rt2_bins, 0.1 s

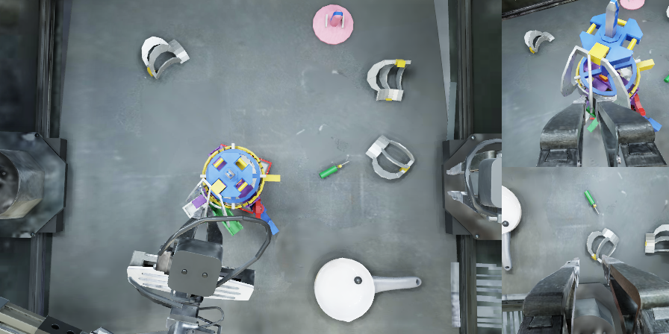R 3 -276 240, 2 42 -91, 100 0 2, 22. L -44 69 224, 79 -9 -60, -18 -98 -10, 2. Camera -4 6 721, 6 0 -100, 0 -100 0

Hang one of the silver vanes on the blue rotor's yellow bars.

0 128 128 128 128 128 128 161 128 128 127 127 127 127 255
